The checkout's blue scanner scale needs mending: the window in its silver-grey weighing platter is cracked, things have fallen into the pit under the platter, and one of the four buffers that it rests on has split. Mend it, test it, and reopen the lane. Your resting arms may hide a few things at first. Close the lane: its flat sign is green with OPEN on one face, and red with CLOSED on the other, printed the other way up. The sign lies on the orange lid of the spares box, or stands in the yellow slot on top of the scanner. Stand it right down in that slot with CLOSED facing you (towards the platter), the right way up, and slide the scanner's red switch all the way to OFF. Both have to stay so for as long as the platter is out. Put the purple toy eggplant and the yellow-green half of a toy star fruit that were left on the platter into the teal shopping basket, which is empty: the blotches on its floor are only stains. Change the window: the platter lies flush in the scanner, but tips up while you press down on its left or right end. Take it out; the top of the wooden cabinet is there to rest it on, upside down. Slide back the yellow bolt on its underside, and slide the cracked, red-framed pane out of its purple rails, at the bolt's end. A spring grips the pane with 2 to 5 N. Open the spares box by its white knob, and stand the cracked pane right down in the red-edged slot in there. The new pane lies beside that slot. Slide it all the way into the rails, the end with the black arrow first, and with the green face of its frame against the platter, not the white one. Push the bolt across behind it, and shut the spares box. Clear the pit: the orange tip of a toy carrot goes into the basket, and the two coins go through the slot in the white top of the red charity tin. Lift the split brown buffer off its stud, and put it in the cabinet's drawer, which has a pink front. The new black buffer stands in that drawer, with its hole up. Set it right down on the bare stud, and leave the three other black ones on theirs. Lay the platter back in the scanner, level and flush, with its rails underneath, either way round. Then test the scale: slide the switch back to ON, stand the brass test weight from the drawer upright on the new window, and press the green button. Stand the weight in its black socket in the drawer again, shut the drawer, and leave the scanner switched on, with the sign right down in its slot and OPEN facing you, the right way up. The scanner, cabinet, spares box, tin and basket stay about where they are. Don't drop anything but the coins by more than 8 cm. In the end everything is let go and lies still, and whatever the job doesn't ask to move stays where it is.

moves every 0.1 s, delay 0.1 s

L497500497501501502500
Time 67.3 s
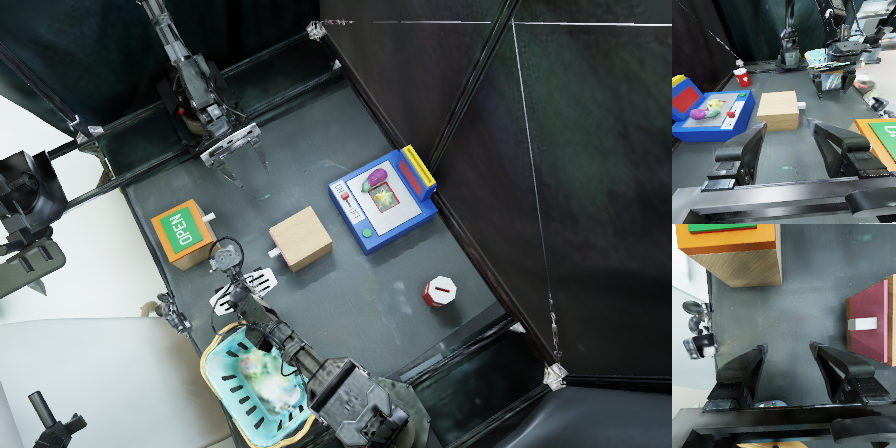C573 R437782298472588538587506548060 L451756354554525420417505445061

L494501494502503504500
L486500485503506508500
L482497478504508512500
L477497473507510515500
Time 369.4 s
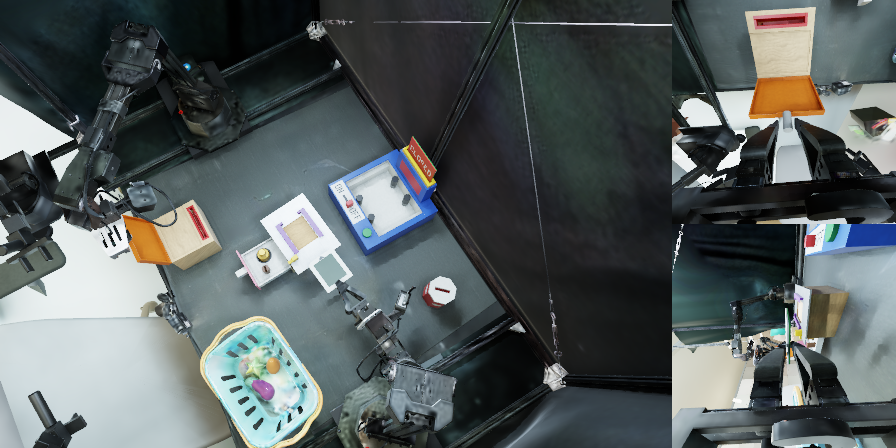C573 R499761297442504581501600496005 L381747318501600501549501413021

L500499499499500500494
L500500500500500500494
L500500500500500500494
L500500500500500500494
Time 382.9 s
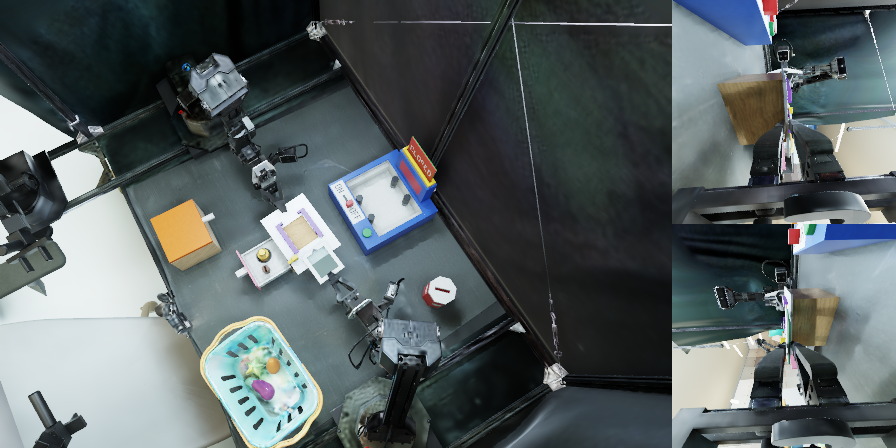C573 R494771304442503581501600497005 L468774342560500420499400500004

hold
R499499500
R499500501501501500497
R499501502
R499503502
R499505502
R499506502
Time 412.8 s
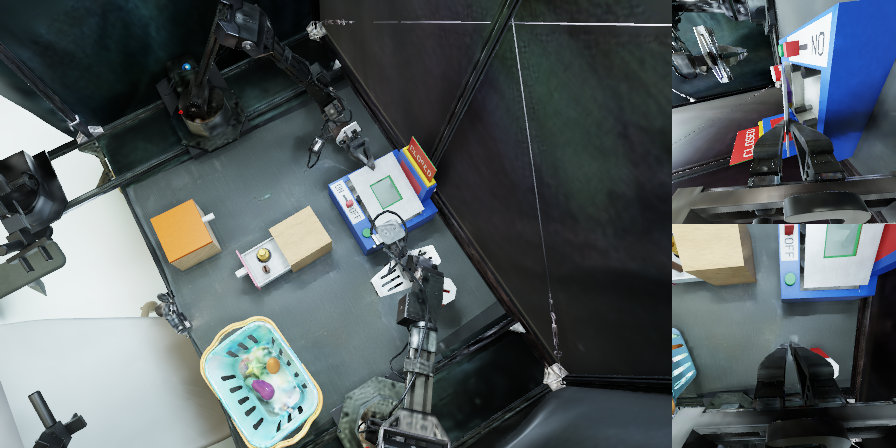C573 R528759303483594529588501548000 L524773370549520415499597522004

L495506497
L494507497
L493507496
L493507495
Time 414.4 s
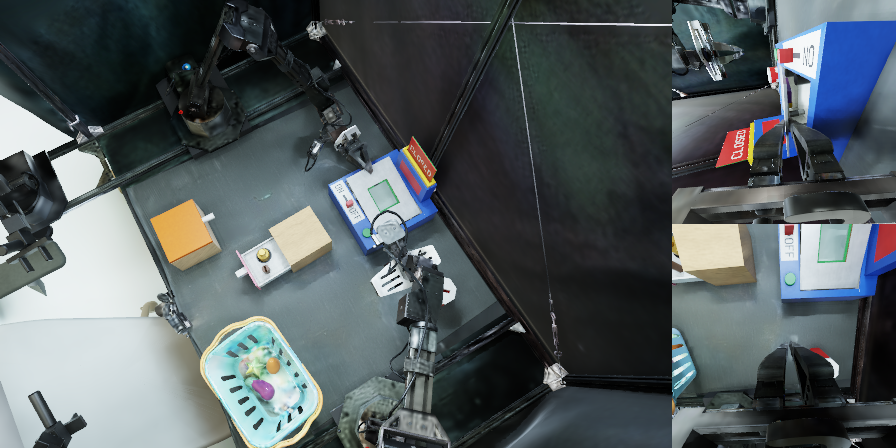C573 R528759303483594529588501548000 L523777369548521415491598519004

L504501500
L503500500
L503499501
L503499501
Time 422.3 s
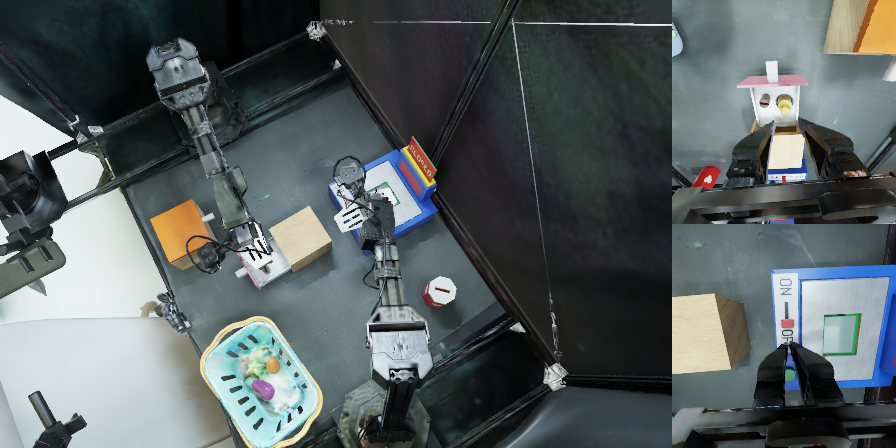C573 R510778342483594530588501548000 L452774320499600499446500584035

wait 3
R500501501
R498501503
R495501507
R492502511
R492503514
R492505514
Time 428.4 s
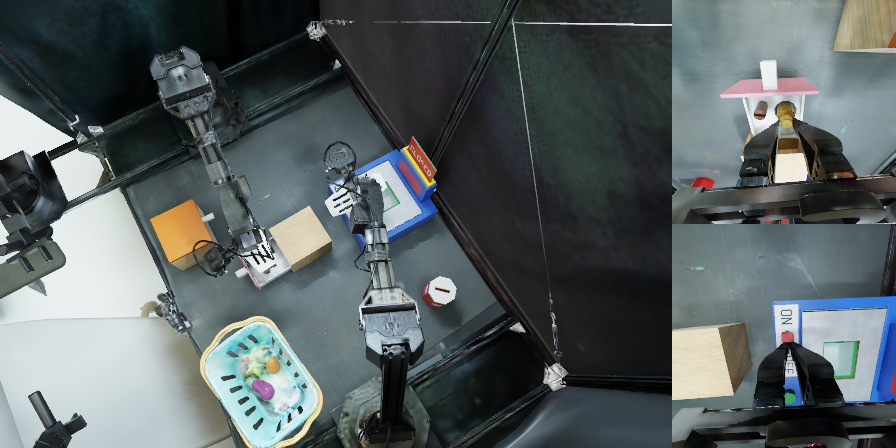C573 R504779352484594529588501548000 L452785320499600499446500584018

R498499501 L501499500500500500494
R498499501 L501499499500500500504
hold
hold
hold
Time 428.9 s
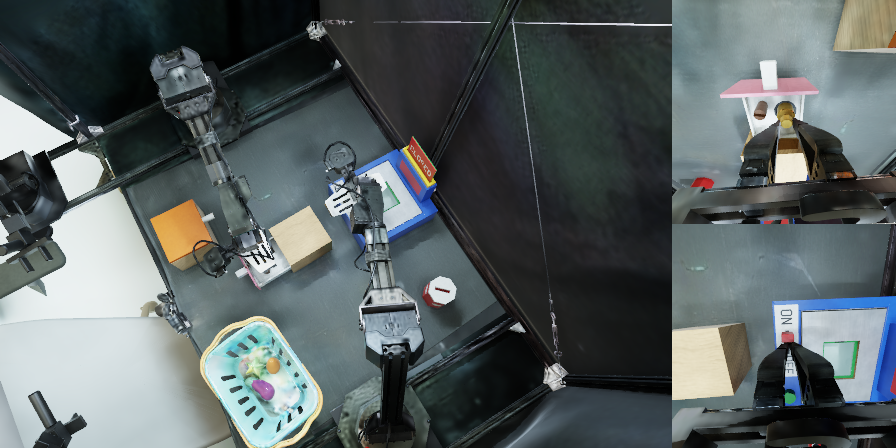C573 R504779352484594529588501548000 L452784320499600500446499584018

hold
R500499498 L500499500
R501498496 L500498499
R504489490502500501500 L500495499
R508481484 L501493499
R513474479508500504500 L501491499
R518474475513500507500 L500489498
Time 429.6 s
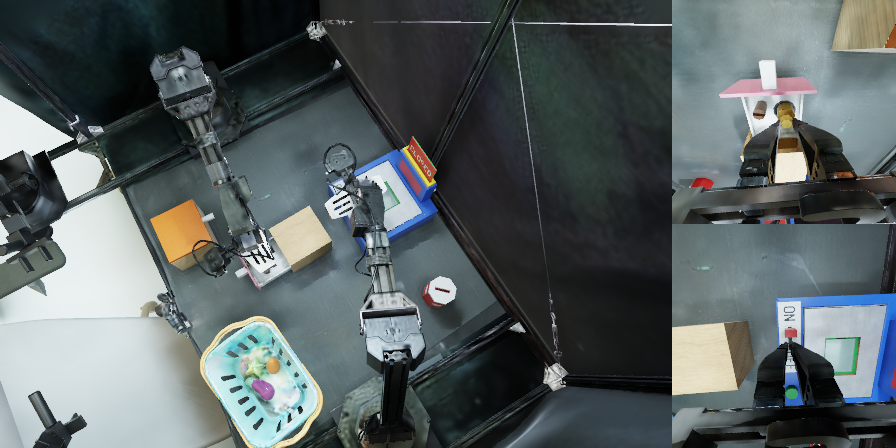C573 R504775349481593532587501549000 L452784321498600501446498584018

R523481473516501509500 L500482499
R526486472518503510500 L501475498
R523493473516504510500 L501462498
R521496474515504510500 L502453498497500499500
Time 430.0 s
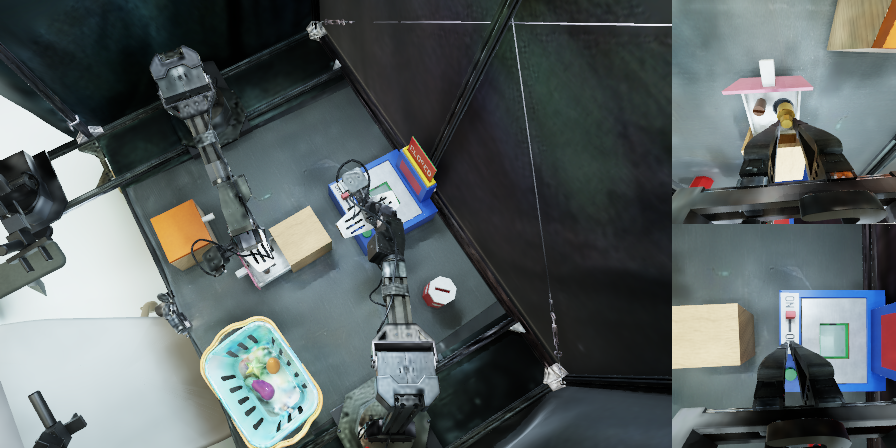C573 R509770341471581550586499551000 L452779321498600502446497584018

R515499481508504507500 L502462498497500499500
R513501484506504506500 L505462500497500499500
R510504484506502505500 L508459503
R510504484505502505500 L509456504
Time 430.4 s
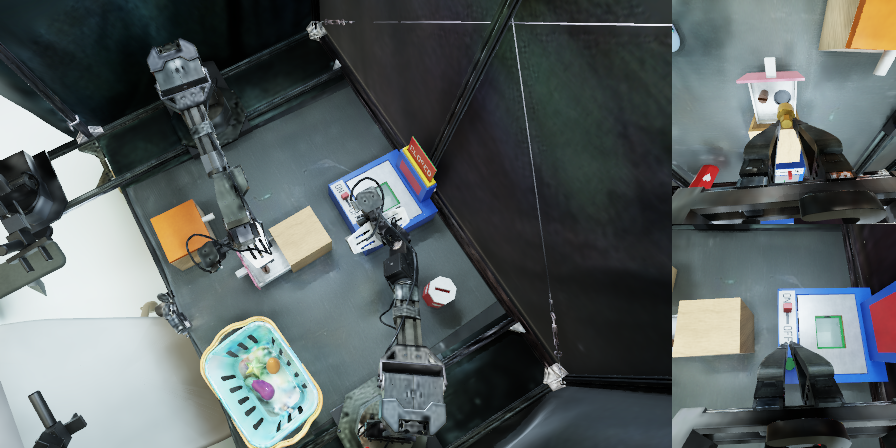C573 R512769336466572560586499551000 L453768321498600502446497584018

R511505486505503505500 L515460510497500499500
R510506486505503505500 L522464515
R509507486505502506500 L527465519
R509509487504502506500 L531472521
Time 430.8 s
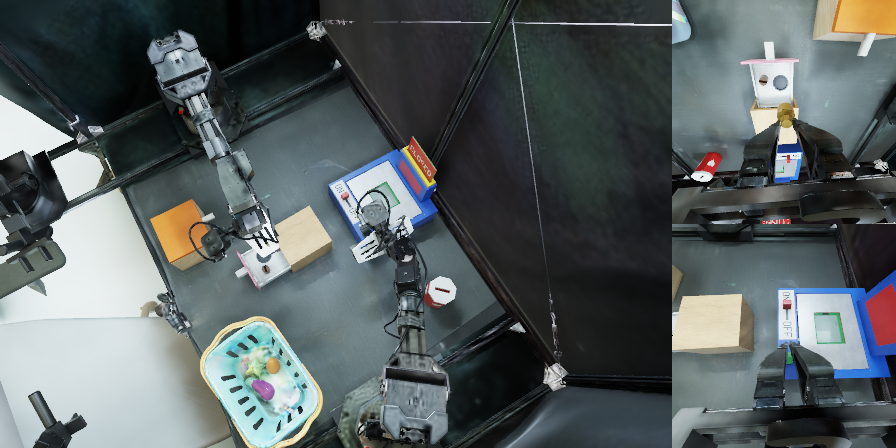C573 R514771333463566566587498550000 L460758326497600502446497584018

R508509489504502506500 L531480523
R506511490504502506500 L533484524
R504510491502502505500 L523487517
R504511492500502504500 L524490517
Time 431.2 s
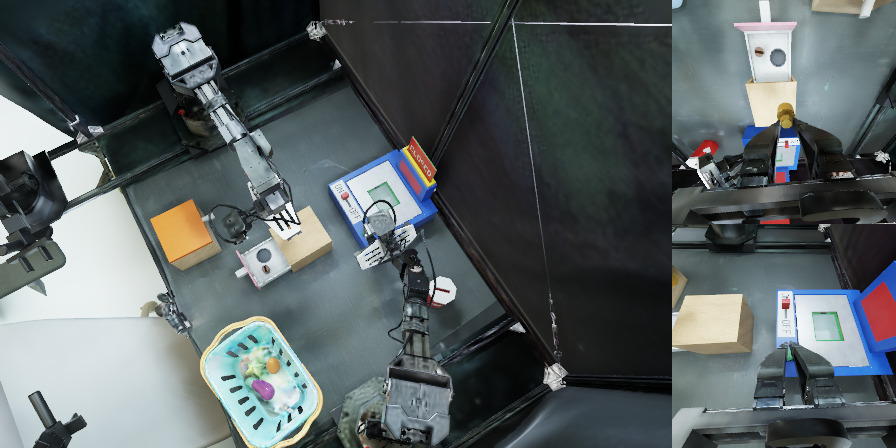C573 R515771332461559571587498549000 L471755334497600501445497583018

R503512492499501503500 L526492518
R504513491499501503500 L533493521
R504511492 L526494518
R503510492 L527497517
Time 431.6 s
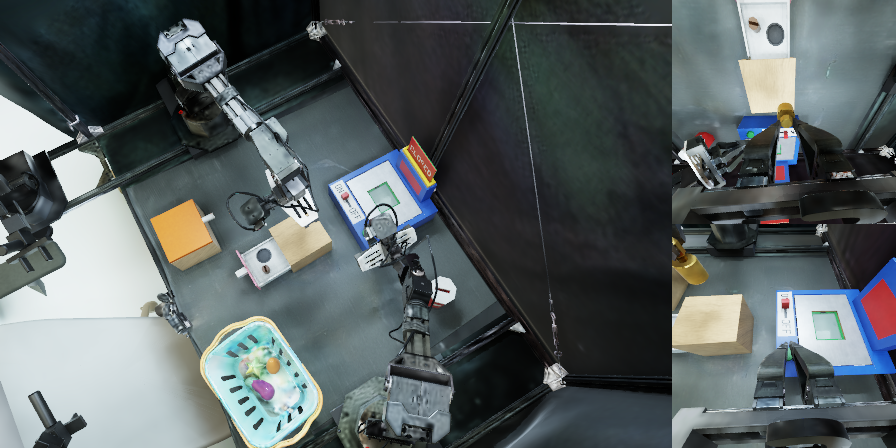C573 R515772332461557572587499549000 L480754341498600501445498584018

R503510492 L528501517
R503510492 L533504519
R503509492 L527504516
R502506494 L527505515
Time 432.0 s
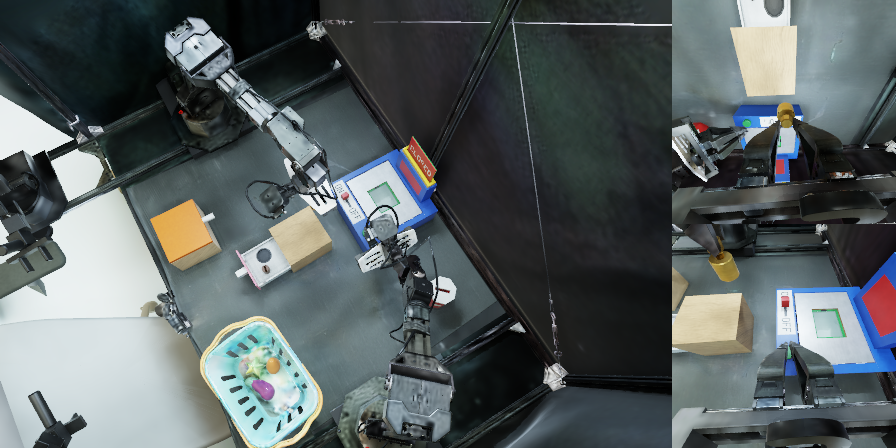C573 R516773331460557572588500548000 L490756347498600500445499584018

R501503497 L529507514
R501503498 L534509517
L527506515
L528507514
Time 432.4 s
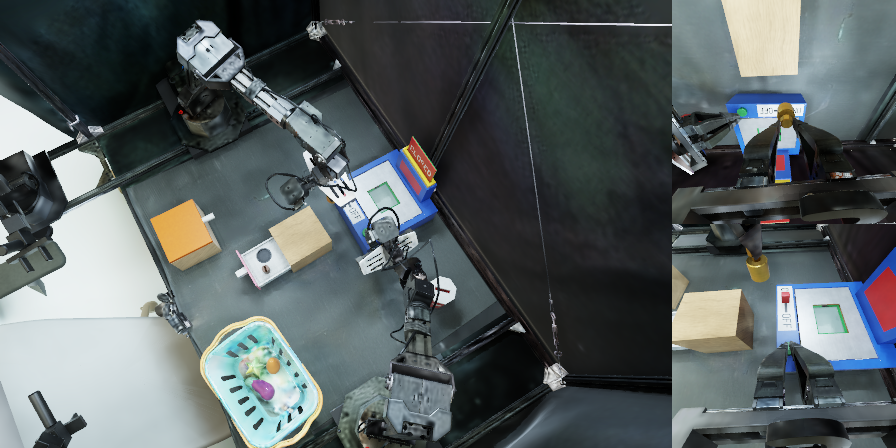C573 R516774330460558571588501548000 L500759353498600500445499584018

L530509512
L535511514
L527507512
L528508509
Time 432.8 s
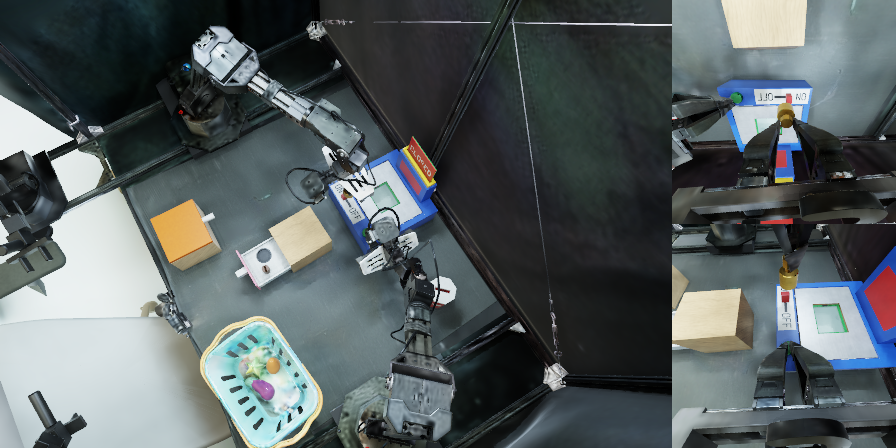C573 R516774330460558571588501548000 L510763357498600500445499584018

L530509505
L532511505
L527508506
L523506504
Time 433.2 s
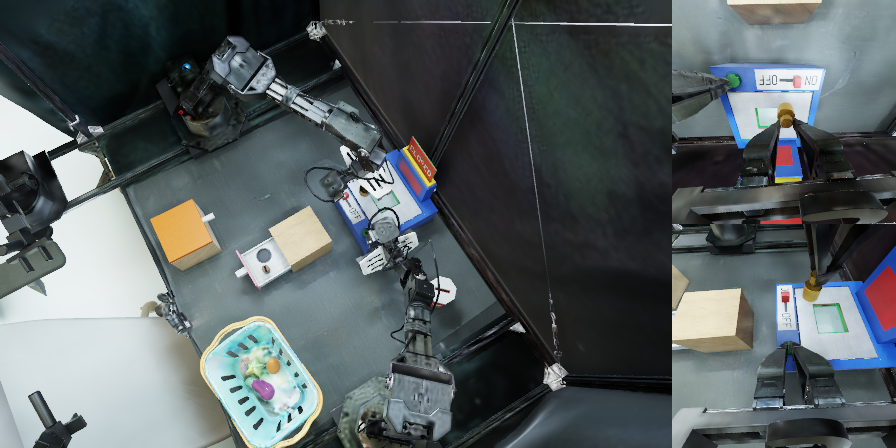C573 R516774330460558571588501548000 L519767359498600500446499584018

L518505499
L515505497
L513503498
L511501499
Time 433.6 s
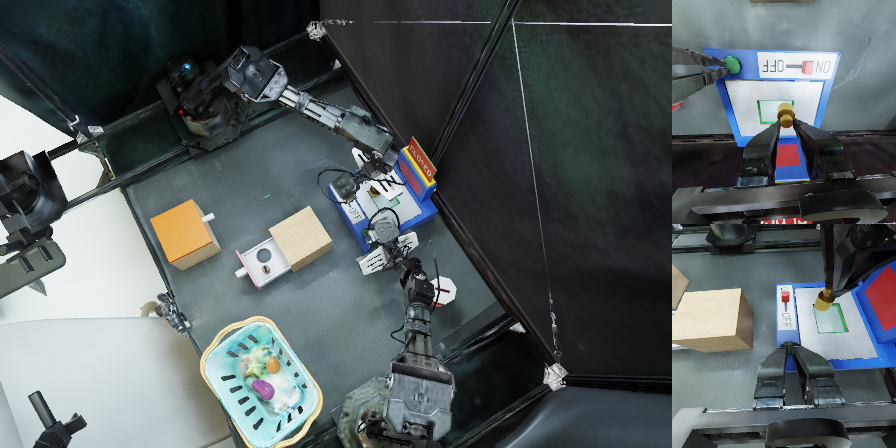C573 R516774330460558571588501548000 L525771359498600500445499584018

L510500500
L508499499
L507500499
L505501499
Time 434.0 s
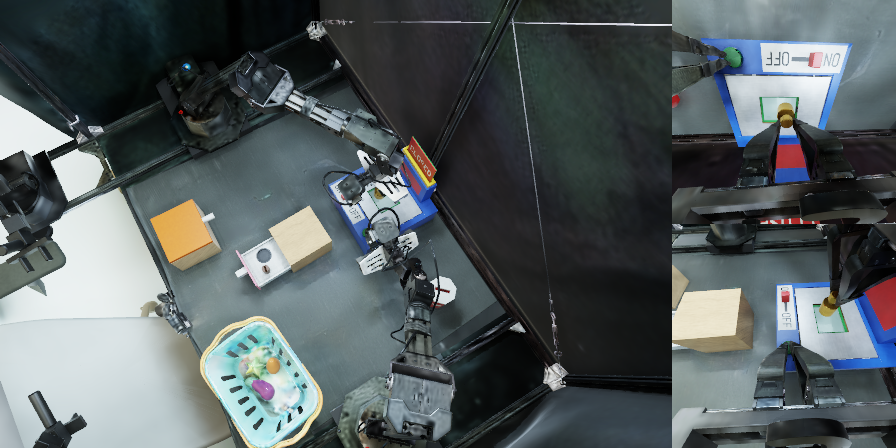C573 R516774330460558571588501548000 L528773359498600500445499584018

L504501499
L503498499
L503495500
L502495500
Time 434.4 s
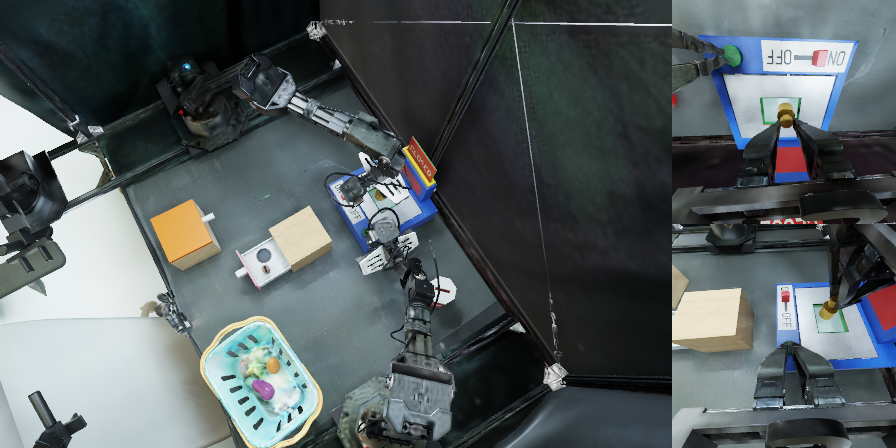C573 R516774330460558571588501548000 L528775358498600500445499584018

L502495500
L502495500
L501495500
L501495499
L501495499
L501495500
L501495499
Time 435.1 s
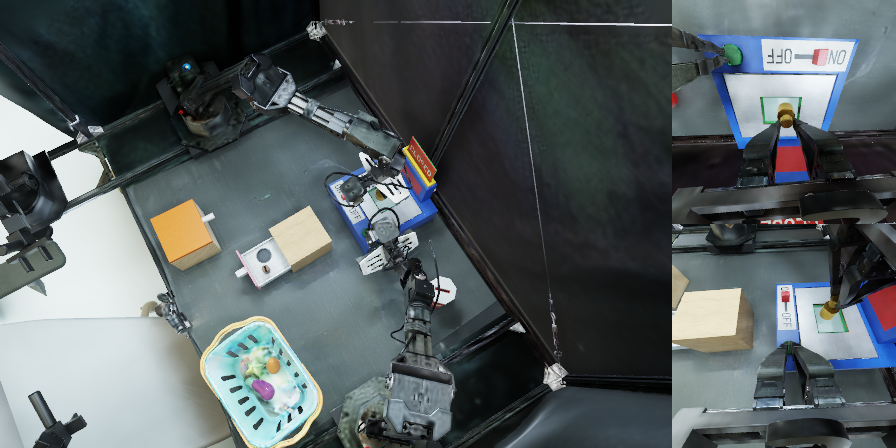C573 R516774330460558571588501548000 L529774358498600500446499584018

L500496500
L500497500
L500497501
hold
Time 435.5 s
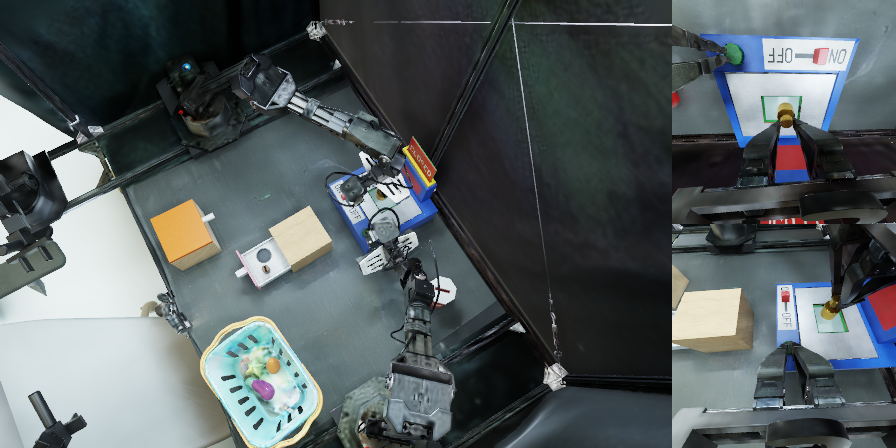C573 R516774330460558571588501548000 L529774358499600500446500584018

hold
hold
hold
L499502501
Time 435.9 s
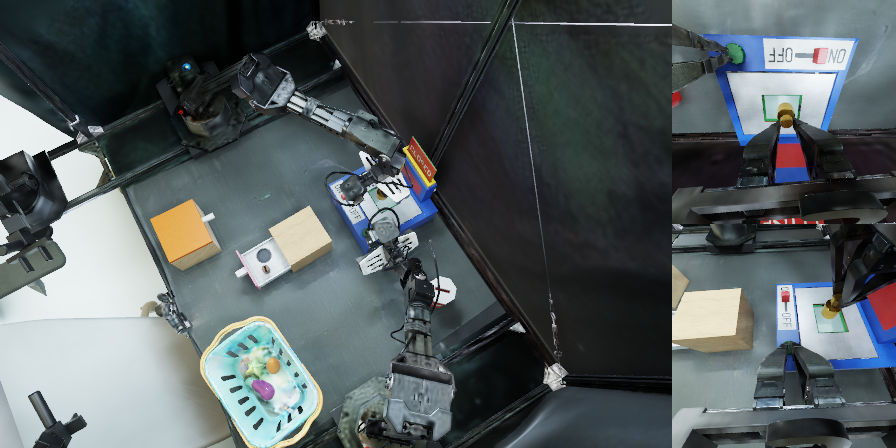C573 R516774330460558571588501548000 L529773358499600500446500584018

hold
L499503500
L500505500
L500507501
L500508500
L500506500
L500503500
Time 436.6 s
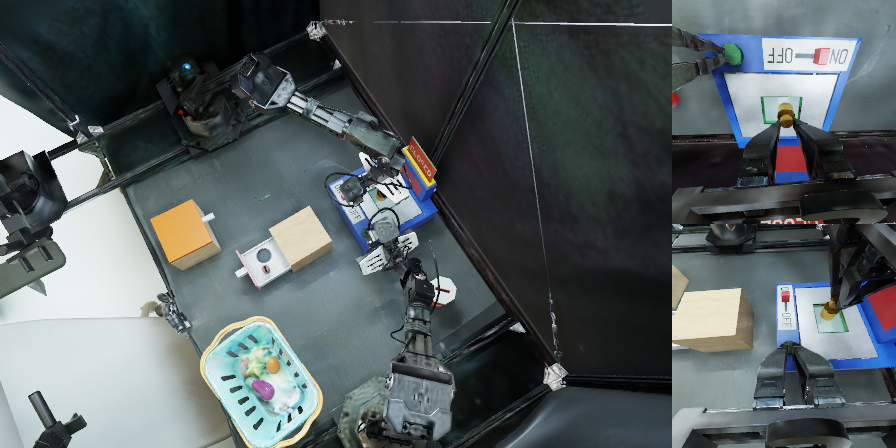C573 R516774330460558571588501548000 L529775358499600499446500584018

L500502500
hold
L500502500500500501516
L500502500500500501516
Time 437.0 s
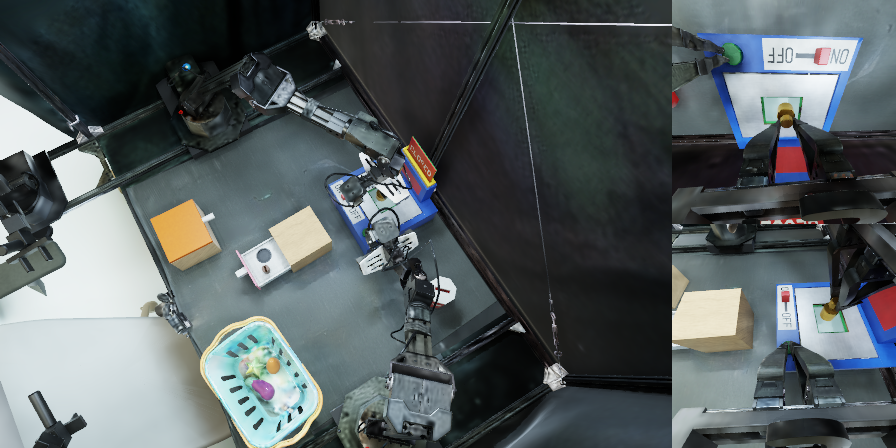C573 R516774330460558571588501548000 L529775358499600499446500584022

L500502500500500500511
hold
hold
hold
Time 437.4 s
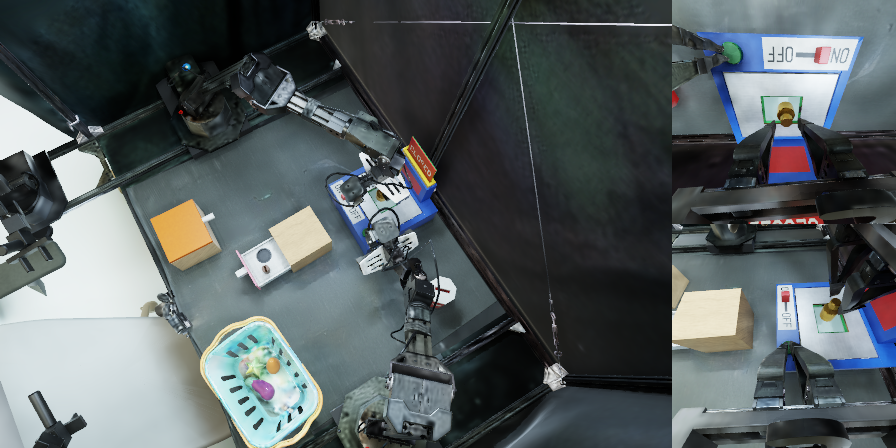C573 R516774330460558571588501548000 L529775358500600499446500584033

L499502499
hold
L499502500
L499502499
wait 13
R499501500
R499503500
R499507500
R499508500
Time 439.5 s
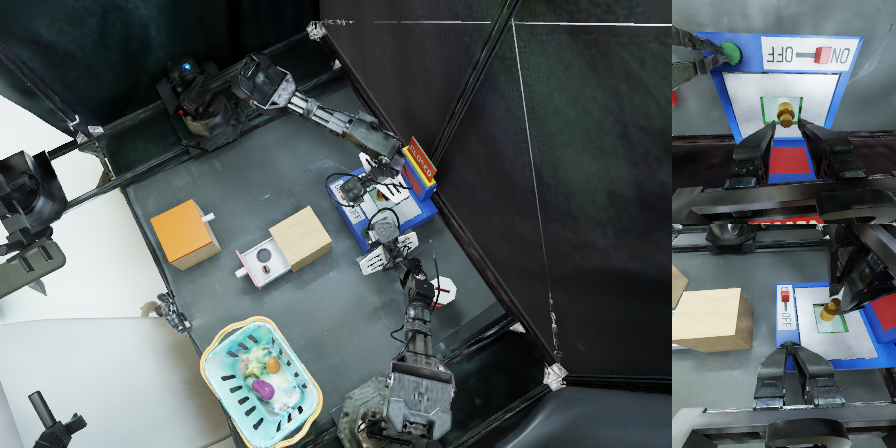C573 R516775330460558571588500548000 L529775358499600499446500584033

R499509499
R499508500
R498509499
R499507499
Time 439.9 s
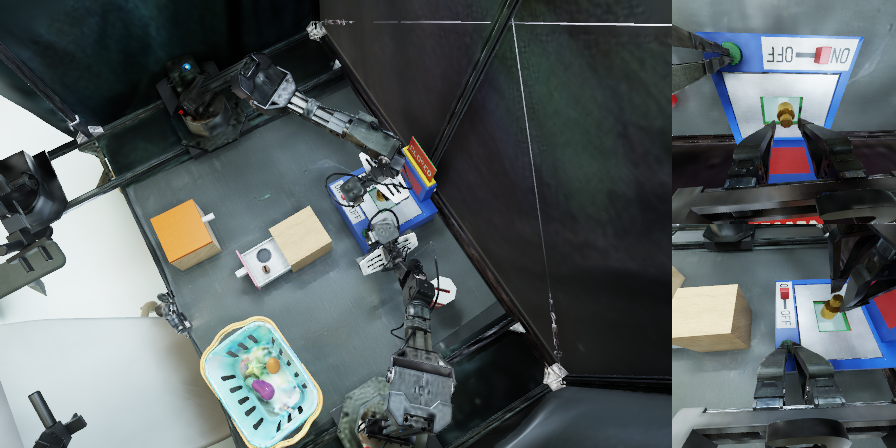C573 R516777331460558572588500548000 L529775359499600499446500584033

R498507498
R499506498
R498506498
R499505497
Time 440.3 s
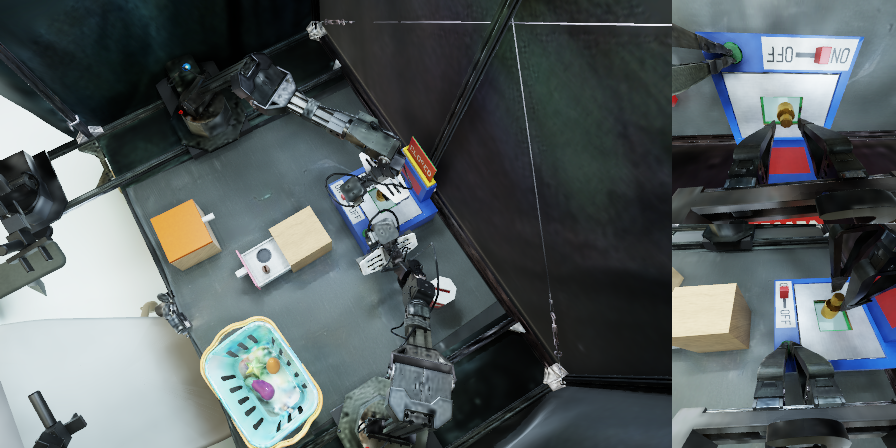C573 R516778331460557572588500548000 L529775359499600499446500584033

R499505497
R499505497
R499505497
R499505497
R500505497
R499505497
R499507497
R499507498
R500507497
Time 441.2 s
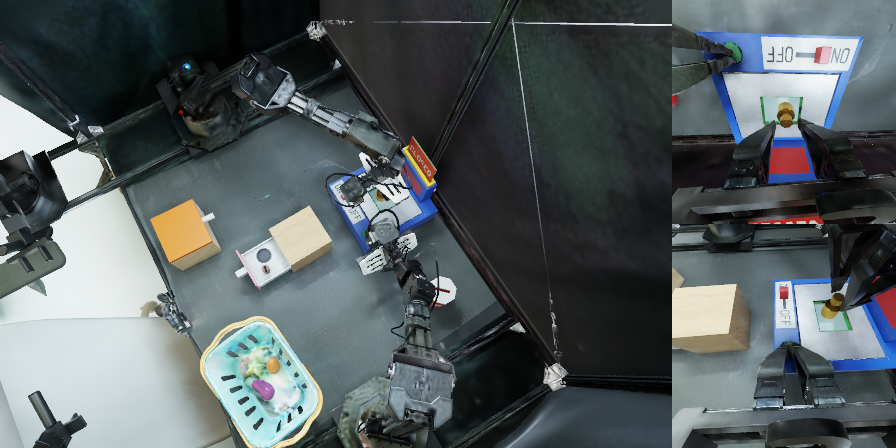C573 R516778331460556572588501548000 L529775359499600499446500584033

R499507497
R499502497
R499497496
R498489497
